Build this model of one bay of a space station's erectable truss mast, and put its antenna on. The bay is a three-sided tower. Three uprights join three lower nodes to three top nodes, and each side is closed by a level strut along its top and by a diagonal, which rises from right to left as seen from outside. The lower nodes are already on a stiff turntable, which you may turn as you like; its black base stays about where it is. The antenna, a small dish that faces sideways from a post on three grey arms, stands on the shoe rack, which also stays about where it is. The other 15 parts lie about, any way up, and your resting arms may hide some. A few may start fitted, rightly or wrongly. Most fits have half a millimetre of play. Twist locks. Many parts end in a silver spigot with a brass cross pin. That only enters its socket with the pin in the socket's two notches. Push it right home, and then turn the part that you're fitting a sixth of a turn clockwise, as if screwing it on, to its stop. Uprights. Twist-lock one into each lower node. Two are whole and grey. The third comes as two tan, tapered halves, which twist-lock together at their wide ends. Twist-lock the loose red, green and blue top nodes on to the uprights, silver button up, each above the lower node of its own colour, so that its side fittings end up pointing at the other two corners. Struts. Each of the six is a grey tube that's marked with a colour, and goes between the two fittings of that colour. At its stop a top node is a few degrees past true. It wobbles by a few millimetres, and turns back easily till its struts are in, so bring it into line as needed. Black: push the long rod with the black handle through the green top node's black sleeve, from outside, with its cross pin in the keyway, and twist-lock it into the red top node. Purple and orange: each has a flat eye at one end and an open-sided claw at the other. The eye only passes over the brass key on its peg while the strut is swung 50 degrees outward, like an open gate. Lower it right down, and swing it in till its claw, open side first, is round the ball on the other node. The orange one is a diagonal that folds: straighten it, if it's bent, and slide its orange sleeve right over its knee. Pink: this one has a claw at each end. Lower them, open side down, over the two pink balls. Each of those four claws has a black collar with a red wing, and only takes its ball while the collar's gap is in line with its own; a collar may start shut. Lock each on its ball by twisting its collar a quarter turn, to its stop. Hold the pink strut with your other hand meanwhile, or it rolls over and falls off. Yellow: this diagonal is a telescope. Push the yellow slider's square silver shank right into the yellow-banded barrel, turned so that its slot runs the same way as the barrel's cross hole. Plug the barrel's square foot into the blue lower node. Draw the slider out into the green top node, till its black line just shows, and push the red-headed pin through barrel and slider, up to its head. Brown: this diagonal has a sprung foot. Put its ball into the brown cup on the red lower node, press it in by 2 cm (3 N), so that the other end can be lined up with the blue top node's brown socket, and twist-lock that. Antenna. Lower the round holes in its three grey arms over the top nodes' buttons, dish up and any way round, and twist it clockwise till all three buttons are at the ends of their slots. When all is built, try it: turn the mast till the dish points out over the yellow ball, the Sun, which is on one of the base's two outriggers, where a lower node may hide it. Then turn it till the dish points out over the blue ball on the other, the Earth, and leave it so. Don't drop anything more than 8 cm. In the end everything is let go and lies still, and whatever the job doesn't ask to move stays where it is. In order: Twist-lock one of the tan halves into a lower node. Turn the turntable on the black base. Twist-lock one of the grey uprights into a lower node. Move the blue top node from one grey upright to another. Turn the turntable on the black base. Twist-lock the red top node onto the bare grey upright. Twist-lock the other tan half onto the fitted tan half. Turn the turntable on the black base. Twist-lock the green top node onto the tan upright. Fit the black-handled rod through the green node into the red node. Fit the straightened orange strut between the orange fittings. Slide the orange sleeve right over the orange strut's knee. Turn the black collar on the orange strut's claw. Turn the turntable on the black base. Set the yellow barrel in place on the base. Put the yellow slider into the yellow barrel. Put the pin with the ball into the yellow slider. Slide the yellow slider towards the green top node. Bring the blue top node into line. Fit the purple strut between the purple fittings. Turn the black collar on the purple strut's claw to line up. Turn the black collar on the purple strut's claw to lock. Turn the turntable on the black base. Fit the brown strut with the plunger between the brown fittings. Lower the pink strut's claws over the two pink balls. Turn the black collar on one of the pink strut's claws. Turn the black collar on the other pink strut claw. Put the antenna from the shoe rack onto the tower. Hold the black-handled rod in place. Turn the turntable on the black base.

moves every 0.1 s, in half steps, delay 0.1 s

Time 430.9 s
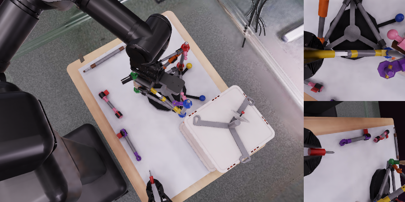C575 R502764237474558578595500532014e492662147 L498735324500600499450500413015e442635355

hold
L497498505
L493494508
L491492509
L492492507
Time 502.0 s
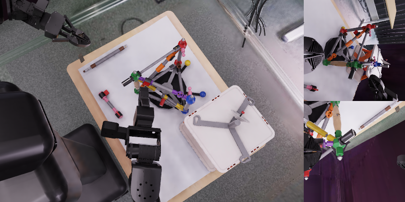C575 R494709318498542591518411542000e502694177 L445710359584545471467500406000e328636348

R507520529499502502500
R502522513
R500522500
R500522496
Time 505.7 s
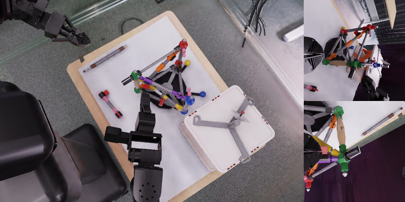C575 R495718314498543590519412543000e501693172 L445710359584545471467500406000e328636348

R500494500
R500494500
R500494500
R498496499
hold
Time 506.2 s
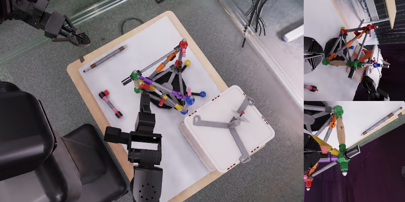C575 R495717314498543590519411542000e501692172 L445710359584545471467500406000e328636348

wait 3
R502490488501494514514
R506480473505490528506
R526476469506492531505
R525480468505492532500
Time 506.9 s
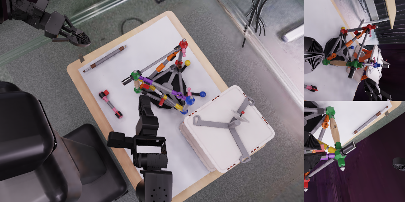C575 R494714311487539591529414541005e501688168 L445710359584545471467500406000e328636348

R529480473508496532500
R530480475508498532500
R532480479505502532506
R538478485505504532506
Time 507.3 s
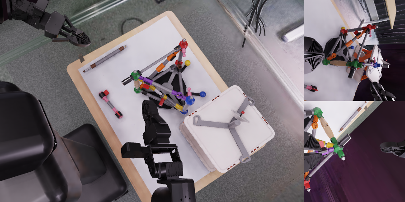C575 R498708305474529592549421538004e501684165 L445710359584545471467500406000e328636348

R540478495503508531509
R546480503500512532506
R549478518499514531509
R557478529497516530506
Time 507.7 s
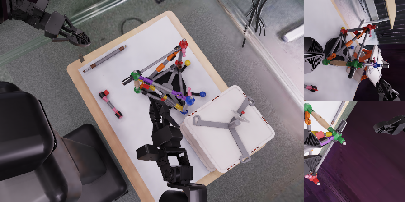C575 R506703305474520594569435533013e501684165 L445710359584545471467500406000e328636348

R556478540495516525510
R556484547493518521507e510530540
R542486539494514515505e507526536
R540486543494512515508
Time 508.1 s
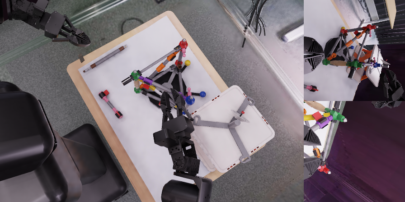C575 R516699313482520596583451526022e503688171 L445710359584545471467500406000e328636348

R545492550489512515507
R545490555489512515505
R541494557488512514507
R539498561488512514506
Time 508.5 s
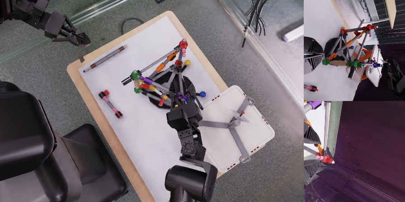C575 R525698323488525596590462521029e507691182 L445710359584545471467500406000e328636348

R538496563489512512505
R537500564486512513507
R535502565484512512506e517500589
R535502565484512512500e513496592
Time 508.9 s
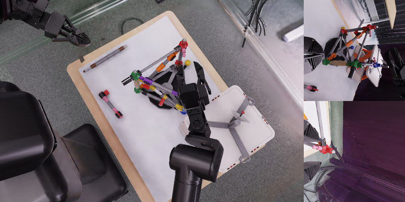C575 R533698336494533594595473516037e511691198 L445710359584545471467500406000e328636348

R530504565483512514500
R528506566481512514500
R518508558483510511500
R507512550481510510500
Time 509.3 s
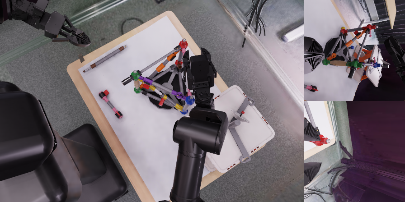C575 R538699349498545590598484510039e514689216 L445710359584545471467500406000e328636348

R498520540477510512500
R492514535483506511500
R489512515486506508500
R484514500487506507500
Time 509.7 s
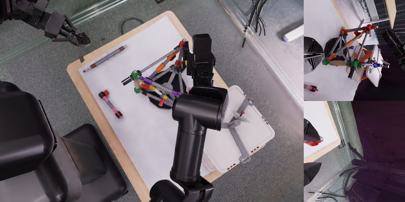C575 R537702356499556583600493506039e514683230 L445710359584545471467500406000e328636348

R482510499490504506500
R484504500494502503500
R487504499495502504500
R489504499495502504500
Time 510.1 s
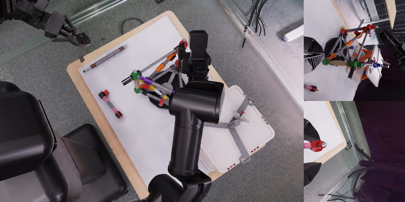C575 R534704356499561579600497503039e513682233 L445710359584545471467500406000e328636348

R489504499495502504500e505488503
R489506499495502502500e505484503
R495508497493502501500
R494508499
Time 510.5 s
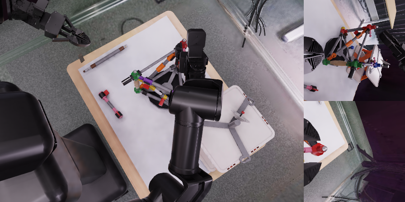C575 R532705356499563577600499502039e513681234 L445710359584545471467500406000e328636348

hold
hold
hold
R499518518
R497534537
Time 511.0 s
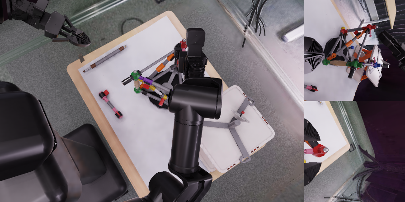C575 R532706356499564577600500502039e513681235 L445710359584545471467500406000e328636348

R494536536500498500496
R497528526
R499518518500500500488
R498514515500500500489
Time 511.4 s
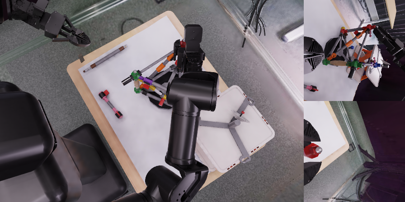C575 R531712362499564577600500502036e511681239 L445710359584545471467500406000e328636348

R500508512500500500483e506486501
R501508507500498500488e507484499
R506504501499500497492
R503504499
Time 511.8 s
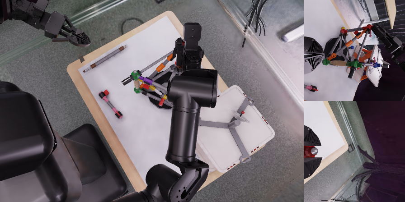C575 R531713365498564577600500503020e511679240 L445710359584545471467500406000e328636348

R478502506500488500500
R457500515500476500500
R445502513499470502500
R437502511499468502500
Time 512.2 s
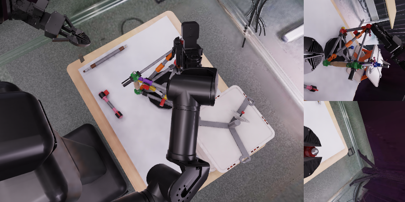C575 R527713366491564576599499512018e512678241 L445710359584545471467500406000e328636348

R437502506499468502500
R437504502499470502500
R437504497499470502500
R439502491500468500500e507482499
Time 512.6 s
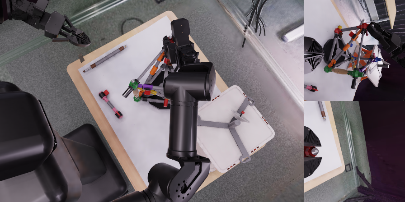C575 R516713367475564573594499533019e512675242 L445710359584545471467500406000e328636348

R442502486498468499500e509482496
R444504481497470501500
R446504477499470502500
R447504473499470502500
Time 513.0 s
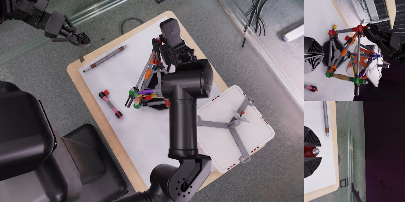C575 R505713365460564566585499552019e513672242 L445710359584545471467500406000e328636348

R452506467498470499500
R452506462498470499500
R457508458497470501500
R460506457497470501500
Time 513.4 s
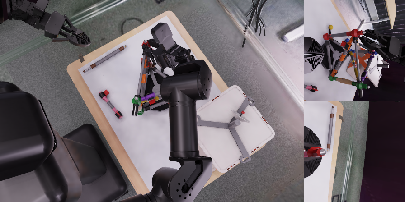C575 R495712359447564556572499569018e514672240 L445710359584545471467500406000e328636348

R464508455497470501500
R464506455498470499500
R476502452501470498500
R477500451501470498500
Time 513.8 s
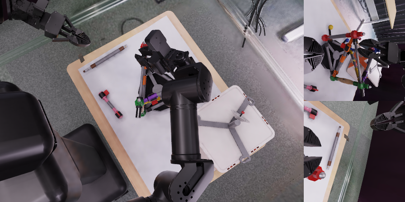C575 R488713350436564543556500583018e515671238 L445710359584545471467500406000e328636348

R484502450500472500500
R487502449500472500500
R494504449498472499500
R498504446498472499500
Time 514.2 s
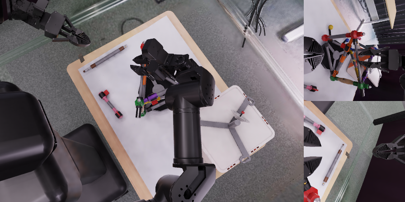C575 R484713339428564528537500593018e516671236 L445710359584545471467500406000e328636348

R504502447500472500500
R509502448500472500500
R512504450500474500500
R515506449500474500500
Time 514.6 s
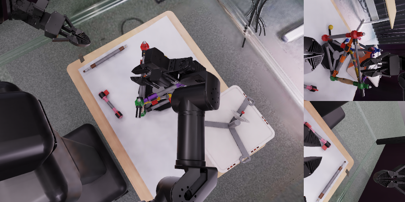C575 R484713328424564513516499599018e516671235 L445710359584545471467500406000e328636348

R516506459498478499500
R515506469498482499500
R511504476500486500500
R511502481500490500500e505480503
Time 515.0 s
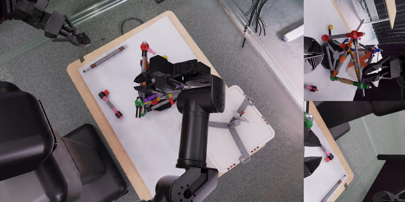C575 R487713320423564501501500600018e516671236 L445710359584545471467500406000e328636348

R504502489500494500500e505478503
R507504495
R502504497498500499522
R501500498500500500522
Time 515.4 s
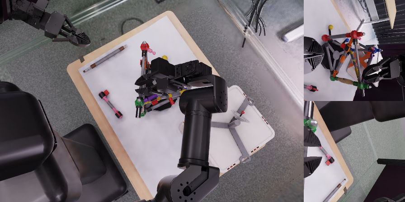C575 R488713318423564498497500600020e517669236 L445710359584545471467500406000e328636348

R501500498500500500517
R500500500500500500507
hold
hold
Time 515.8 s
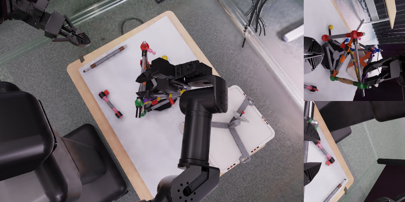C575 R488713318423564498497500600039e517669236 L445710359584545471467500406000e328636348

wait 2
R518484501
R538468501
R551458503
R550458505
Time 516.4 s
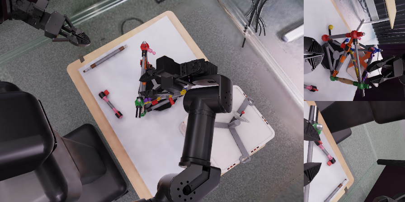C575 R493710318423564497497500600039e517667237 L445710359584545471467500406000e328636348

R529474505e499474513
R510492503e502482505
R504504497
hold
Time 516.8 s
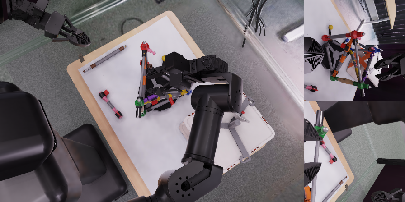C575 R498705319423564498497500600039e517664239 L445710359584545471467500406000e328635348

hold
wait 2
R507502472502514501500 L497482501501510510514
R515504444503528502500 L492464502503520520507
R513504448501520503500 L497466505506514515505
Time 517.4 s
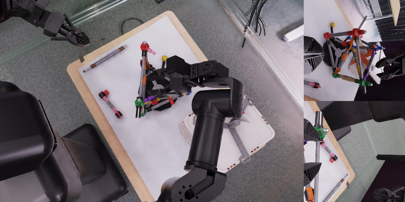C575 R499706316423563505505498600039e519663232 L444708359580550467463498407004e328634348

R502502451501516503500 L504468505507516513500
R505504441503526504500 L506464501504524518500
R510504449501520503500 L512468507505518512505
R505504450503520504500 L524472511506518510511
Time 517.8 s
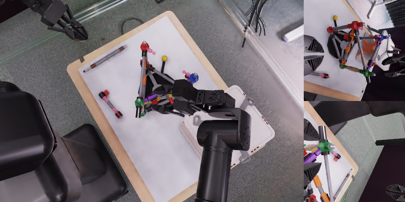C575 R502706305424562519522497597039e523662210 L444702359569560458451496413005e331632350

R507504442504528505500 L532472509507524513510
R510506449501520503500 L530474508507518508506
R503504454501518503500 L543486510506520506511
R509504448503526504500 L559496513506526506509
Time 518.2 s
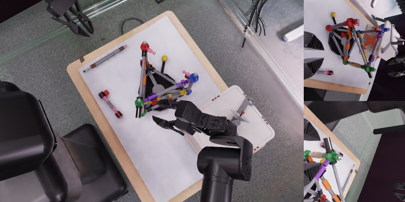C575 R504706295427560533538496592039e522662193 L449697361557566452439494421015e337635358

R512506450502522505500 L557496509503520502507
R504504456502518505500 L554508510500516500510
R506504456503520504500 L559524513500518500508
R510504449501522503500 L567532507499518497506
